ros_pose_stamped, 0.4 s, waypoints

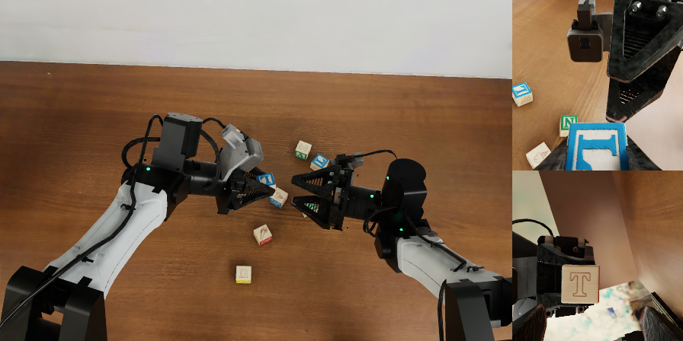R 336 -40 198, 20 97 -11, -29 -5 -96, 60. L 342 19 205, 13 -90 -42, -92 -26 28, 30. Camera 37 26 906, 43 1 -90, 5 -100 1
right_pose: {position: {x: 0.3361, y: -0.0396, z: 0.1979}, orientation: {x: -0.725, y: 0.175, z: 0.024, w: 0.666}}
right_gripper: {position: 0.0603}
left_pose: {position: {x: 0.3423, y: 0.0185, z: 0.2052}, orientation: {x: 0.715, y: -0.447, z: 0.347, w: 0.410}}
left_gripper: {position: 0.0299}

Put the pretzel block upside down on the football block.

right_pose: {position: {x: 0.3358, y: -0.0323, z: 0.2038}, orientation: {x: -0.724, y: 0.169, z: 0.021, w: 0.669}}
right_gripper: {position: 0.0600}
left_pose: {position: {x: 0.3410, y: 0.0163, z: 0.2039}, orientation: {x: 0.714, y: -0.449, z: 0.345, w: 0.411}}
left_gripper: {position: 0.0182}
